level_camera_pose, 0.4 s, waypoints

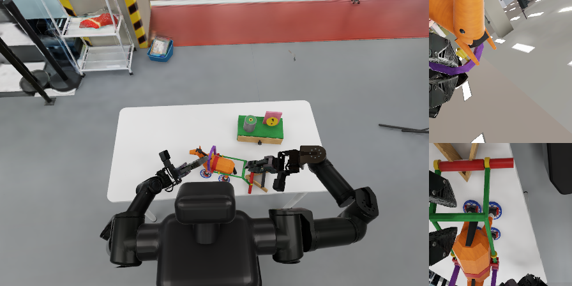R 169 1150 476, -70 70 16, -69 -71 13, 30. L -31 1056 484, 85 -48 22, -26 -74 -62, 13. Camera 1280, 0 88 47, 100 0 0
R542788369430570516431429513030 L492764371585452522474426438013

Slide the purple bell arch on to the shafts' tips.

R539790369430569516432428513031 L492764371585452522474426438000
